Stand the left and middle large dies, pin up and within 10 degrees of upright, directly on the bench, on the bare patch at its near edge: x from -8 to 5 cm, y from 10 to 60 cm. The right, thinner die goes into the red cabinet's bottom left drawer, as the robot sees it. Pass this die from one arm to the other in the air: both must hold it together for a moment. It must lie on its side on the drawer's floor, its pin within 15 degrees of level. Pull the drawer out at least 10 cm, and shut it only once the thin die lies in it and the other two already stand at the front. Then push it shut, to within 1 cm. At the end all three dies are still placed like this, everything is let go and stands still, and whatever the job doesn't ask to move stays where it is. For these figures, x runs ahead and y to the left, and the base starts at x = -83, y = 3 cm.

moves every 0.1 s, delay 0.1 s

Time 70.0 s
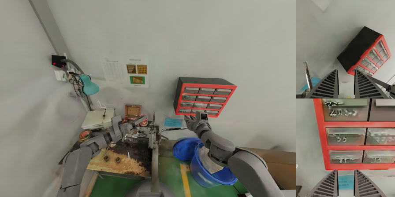C533 R579617371511541591599499489034e583604214 L495612362577502563548434442034e436607223 E500533

hold
hold
hold
hold
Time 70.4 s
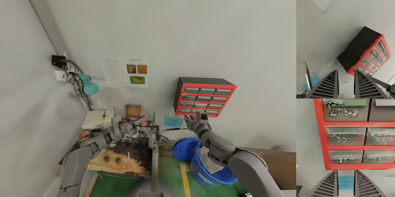C533 R579617371511541591599499489034e583604214 L495612362577502563548434442034e436607223 E500533

hold
hold
hold
hold
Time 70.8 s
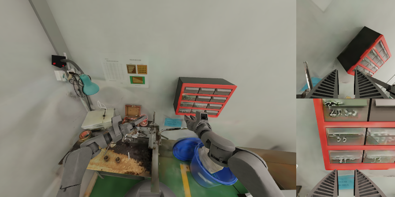C533 R579617371511541591599499489034e583604214 L495612362577502563548434442034e436607223 E500533

done
